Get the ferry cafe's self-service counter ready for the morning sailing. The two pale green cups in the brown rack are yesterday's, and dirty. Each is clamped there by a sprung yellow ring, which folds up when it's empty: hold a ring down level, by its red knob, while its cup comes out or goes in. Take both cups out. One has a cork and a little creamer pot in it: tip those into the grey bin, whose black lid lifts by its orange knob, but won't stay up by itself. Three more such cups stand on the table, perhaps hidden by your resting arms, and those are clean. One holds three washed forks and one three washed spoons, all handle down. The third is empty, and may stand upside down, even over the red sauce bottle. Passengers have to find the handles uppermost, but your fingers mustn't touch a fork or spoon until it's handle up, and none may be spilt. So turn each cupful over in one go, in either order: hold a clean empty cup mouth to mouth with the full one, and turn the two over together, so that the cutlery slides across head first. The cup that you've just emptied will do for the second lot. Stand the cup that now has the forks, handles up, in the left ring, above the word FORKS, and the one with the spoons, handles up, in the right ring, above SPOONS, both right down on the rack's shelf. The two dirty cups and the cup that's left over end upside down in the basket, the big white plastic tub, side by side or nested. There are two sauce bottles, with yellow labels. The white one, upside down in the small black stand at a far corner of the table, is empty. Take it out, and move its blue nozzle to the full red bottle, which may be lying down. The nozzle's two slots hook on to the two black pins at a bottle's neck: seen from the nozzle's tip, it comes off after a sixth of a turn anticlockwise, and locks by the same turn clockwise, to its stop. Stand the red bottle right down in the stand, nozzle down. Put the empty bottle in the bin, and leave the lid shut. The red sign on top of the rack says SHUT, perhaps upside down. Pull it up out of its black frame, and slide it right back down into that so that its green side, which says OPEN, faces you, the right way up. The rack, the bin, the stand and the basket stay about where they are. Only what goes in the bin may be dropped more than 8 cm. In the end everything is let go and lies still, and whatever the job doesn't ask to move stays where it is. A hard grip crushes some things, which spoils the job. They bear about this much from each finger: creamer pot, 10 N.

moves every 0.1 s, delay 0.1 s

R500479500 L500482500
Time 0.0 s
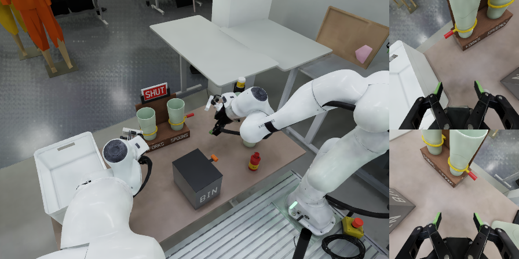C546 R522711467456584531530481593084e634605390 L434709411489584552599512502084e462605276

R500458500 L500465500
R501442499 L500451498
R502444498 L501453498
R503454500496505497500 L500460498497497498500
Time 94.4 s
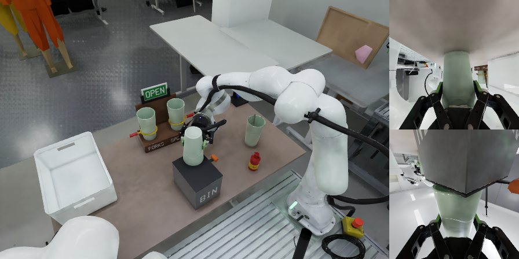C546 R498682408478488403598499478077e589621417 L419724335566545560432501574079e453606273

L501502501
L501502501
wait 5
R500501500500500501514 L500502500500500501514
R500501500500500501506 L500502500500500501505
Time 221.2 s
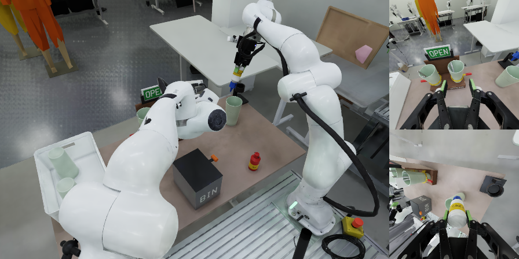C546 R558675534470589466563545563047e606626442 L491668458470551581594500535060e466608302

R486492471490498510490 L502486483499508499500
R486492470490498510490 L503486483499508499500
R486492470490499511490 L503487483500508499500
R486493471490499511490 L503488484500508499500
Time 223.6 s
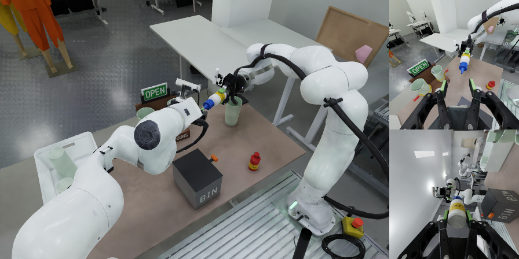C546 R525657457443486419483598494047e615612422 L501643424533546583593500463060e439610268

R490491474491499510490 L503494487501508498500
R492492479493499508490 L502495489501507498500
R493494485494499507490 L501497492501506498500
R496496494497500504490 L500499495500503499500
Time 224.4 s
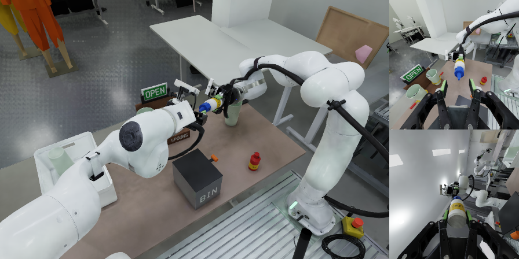C546 R519653441449463422468592477047e613611420 L503639418546543578586501449060e425615267

R498496496498500503490 L500499496
R498496496498500503490 L500499496500502499500
R497497496498500503490 L501499496
R497497496498500503490 L500499497500502499500
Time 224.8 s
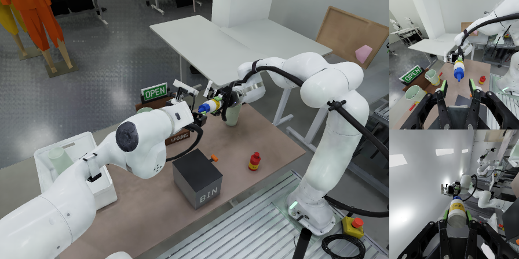C546 R519652439451460423465590475047e612611419 L503639417548543577585501447060e422616267

R498498500 L500500498
R500498502
R500498503
R500498502
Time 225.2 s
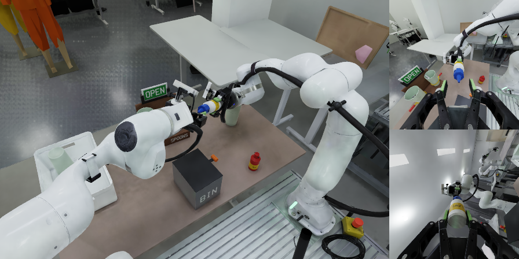C546 R518652438451458423464590474047e612612419 L503639416549542576584501446060e421617267

R500498502
R500498502
R500499502
hold
hold
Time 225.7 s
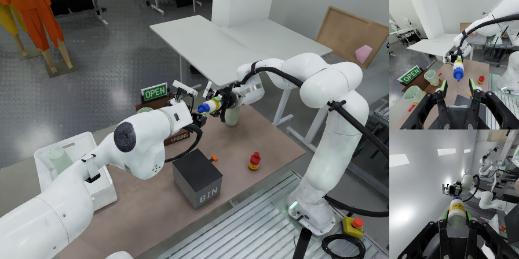C546 R518652438451458423463589474047e612612419 L503639416549542576584501446060e421617267

hold
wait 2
L505504507499499498500
L510507513498498497500
L509506512
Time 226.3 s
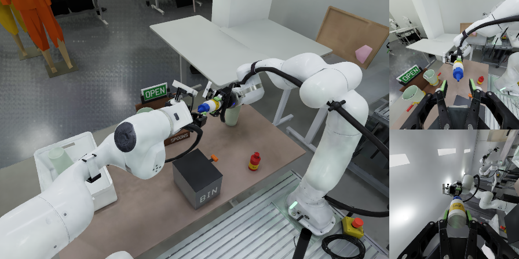C546 R518652438452458423463589474047e612612419 L505641418549542576585497447060e422617269

L507503511
L503503509
L505505511
L507504510
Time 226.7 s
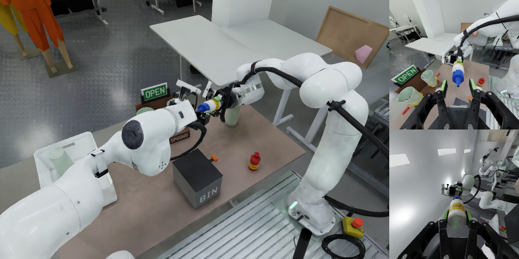C546 R518652438452458423463589474047e612612419 L507642421549542576585497447060e424614273

L502501506
L501501505
L503502506
L504504508
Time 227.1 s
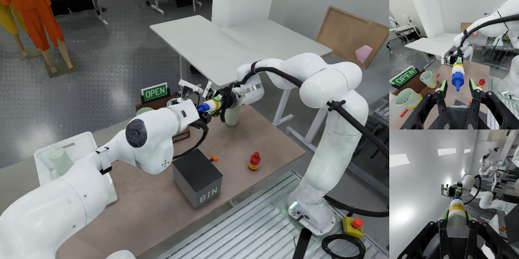C546 R518652438452458423463589474047e612612419 L508643424549542576585497447060e426613276

L504503508
L502501506
L501500503
L501500502
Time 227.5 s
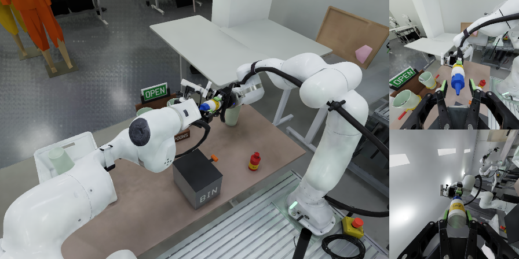C546 R518652438452458423463589474047e612612419 L509644425549542576585497447060e427612278

hold
hold
hold
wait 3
L500500500500500500460
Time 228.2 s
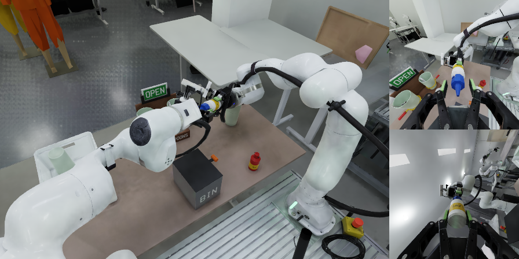C546 R518652438452458423463589474047e612612419 L510644426549542576585497447060e428612278

L499500500500500500460
L500500500500500500460
L500500500500500500460
L500500500500500500460
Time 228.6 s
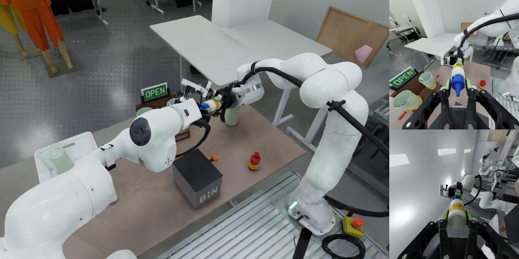C546 R518652438452458423463589474047e612612419 L510644426549542576585497447036e428612278

L500500500500500500465
L500500500500500500465
L500500500500500500465
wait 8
L500500500497497494490
L499500500493494488490
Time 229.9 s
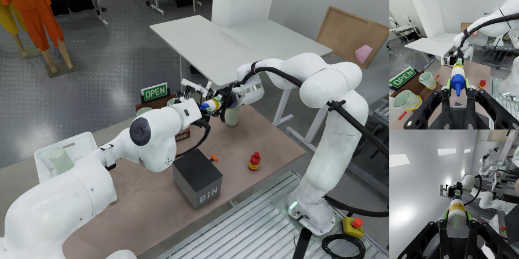C546 R518652438452458423463589474047e612612419 L510644426549542576585495448036e428612278

L500501500492493487490
L500500500492492487490
L499500500492492487490
L499500500492492487490
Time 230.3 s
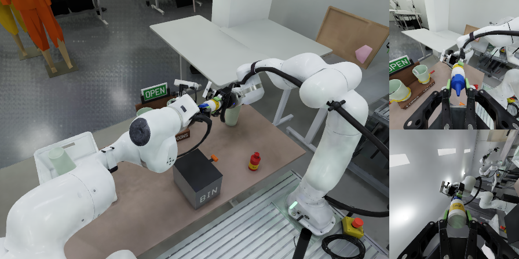C546 R518652438452458423463589474047e612612419 L510644426549542576587473459036e428612278

L499500500492493487490
L499500500492492487490
L499500501491492487490
L498500501492492487490
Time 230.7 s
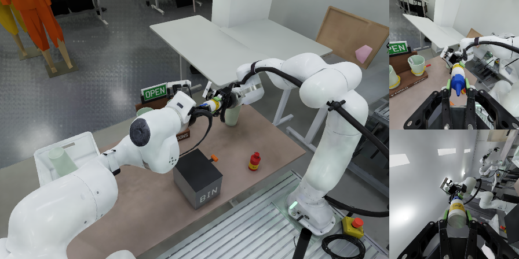C546 R518652438452458423463589474047e612612419 L510644426549542577583451474036e430611277

L498500501492493487490
L498500501492492487490
L498500501492492487490
L498500501492492487490
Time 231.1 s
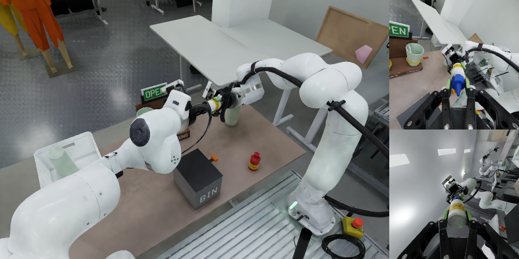C546 R518652438452458423463589474047e612612419 L510645426549542576573433490036e431611277

L498500500492492487490
L498500500492492488490
L498501500495496493490
hold
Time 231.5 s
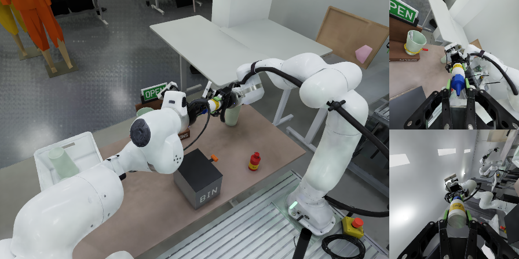C546 R518652438451458424463589474047e612612419 L510645426548542577560420505036e432610276

hold
hold
hold
L495497495
L492495491
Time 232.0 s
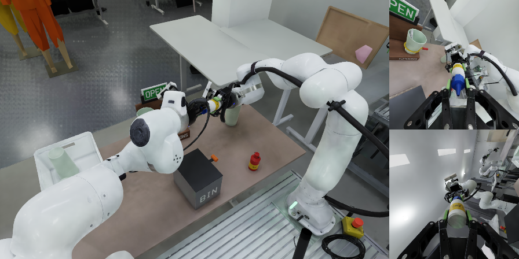C546 R518652438452458423463589474047e612612419 L509645425549542576560420506036e432611274

L488491484
L487490480
R508504500504499501490 L485490475497498501490
R513508498509497502490 L483491473494497502490
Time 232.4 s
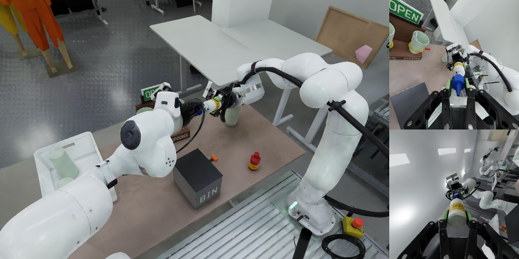C546 R519652438452459422463589475047e612612419 L504641418548543576560420507036e430614266

R517508497511496502490 L479501475492496503490
R516508497510496502490 L478512478491496503490
R516509496510497502490 L480523485491495503490
R516509497511497503490 L482525489491495503490
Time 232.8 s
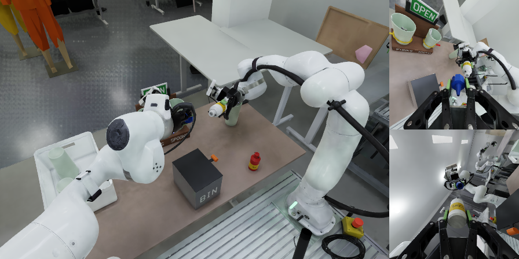C546 R526655437458468415461591486047e613611420 L495643410543553573562424519036e430617255

R516507498511497503490 L483527493491495503490
R516508497510496502490 L484528494491496503490e513498493
R516509497510496502490 L484528495491496503490e514497496
R516509497511497503490 L484529497491495503490
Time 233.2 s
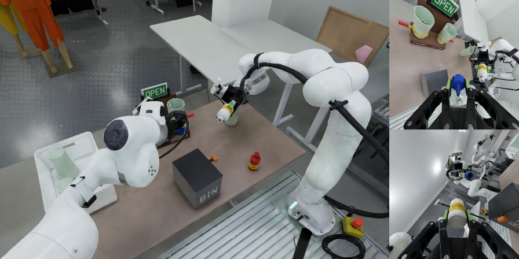C546 R533659435463480409458591498047e615611419 L487655407536565567563430534036e434617251

R516508497511497503490 L485529498491495503490
R516508497511497502490 L485529498491495503490
R515509497510497502490 L484528498491496503490
R515509497511497503490 L483528499491496503490
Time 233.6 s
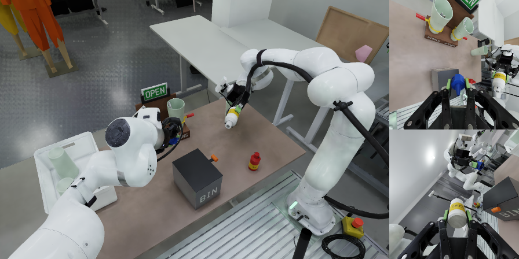C546 R540662434469494405454588509047e618609416 L480668405529575560563438547036e439615252

R516509497511497503490 L483529499491495503490
R516509497511497502490 L483528499491495504490
R515509497510497502490 L483527497491495504490
R515509497510497503490 L482527497491495503490
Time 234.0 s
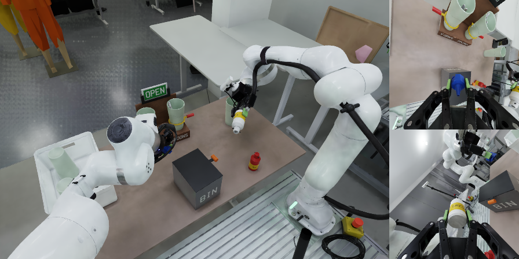C546 R548666432474509404449583521047e623608412 L472682404521585549562450561036e443612256

R515509497511497503490 L481527497491496503490
R516509497511497502490 L481527498491496503490
R516509497511497502490 L481526497490495503490
R515510497510497503490 L480526496490495503490
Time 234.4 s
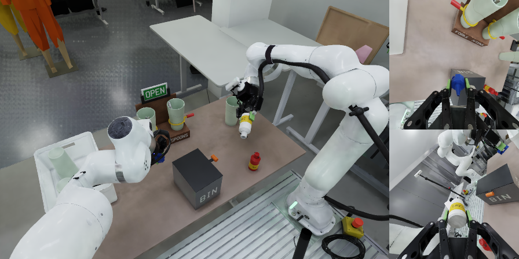C546 R556669431479523405445577531047e627606408 L464694402515592537559461571036e446609262

R515510497510497503490 L480526496491496504490
R516509497511497503490 L480526496491496504490
R516509497511497503490 L481527495491495503490
R515508496511497502490 L481526496491495503490
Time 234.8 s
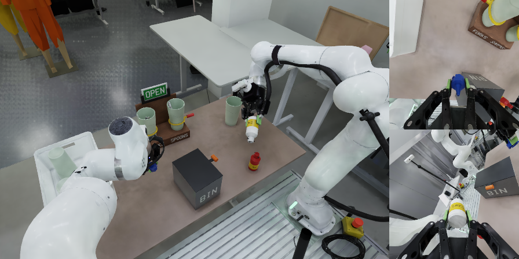C546 R563673430482536409440569539047e633605402 L455706399509597524555475579036e449607270

R515510497510497502490 L482527496491496504490e511495524
R515510497511497503490 L484528496491496504490
R515509497511497503490 L487529497491496503490
R515509497511497503490 L489530497491495503490
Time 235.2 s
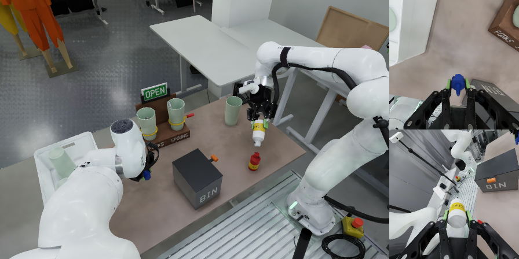C546 R570676428485550414435560546047e640605395 L448718397504599511551488585036e452606281

R515509497510497503490 L493530499491496503490
R513509498509497502490 L496528501493497503490
R508506499507498501490 L499519502495497502490
R506504499506498502490 L500514502
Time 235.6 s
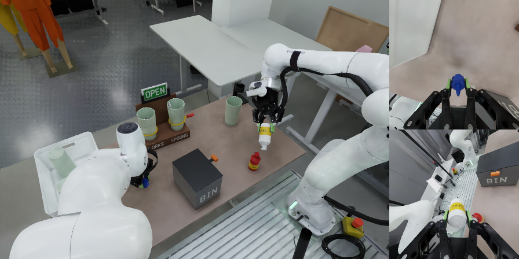C546 R576679427488560421431553550047e647607388 L446730396500600500547500588036e454606291

R508505499506499502490 L501513501
R508506499506499502490 L502514501
R506504499505499502490 L501512501
R504504500504499501490 L501508502
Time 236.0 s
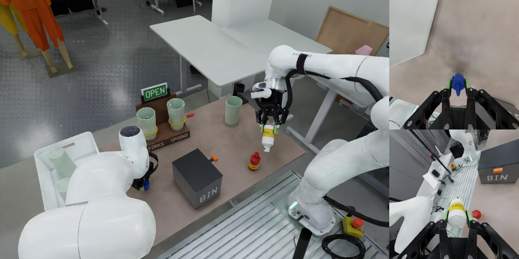C546 R579681427488565425429547552047e651608384 L446735396500600500546500589036e455606296

R504504500505499501490 L501507501
R505504499505499501490 L502508501
R506503499505499501490 L502508501
R505504500504499501490 L501508501
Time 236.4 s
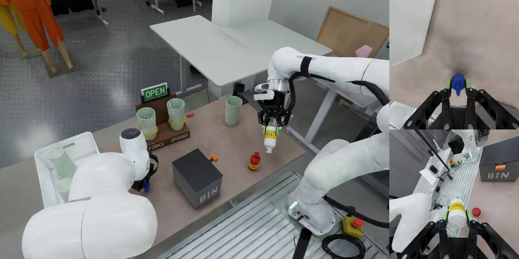C546 R581682426489569428427544553047e653609381 L446737396500600500546500589036e456606297

R502503500503499501490 L501505501
L501502501
R499500501
R498500502
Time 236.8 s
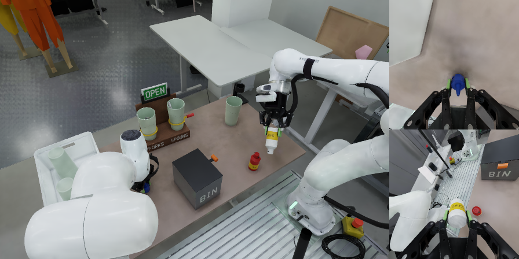C546 R583683426489571430426542553047e655610379 L446739396500600500546500589036e456607299

R498500502
hold
hold
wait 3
L500500500500500500527
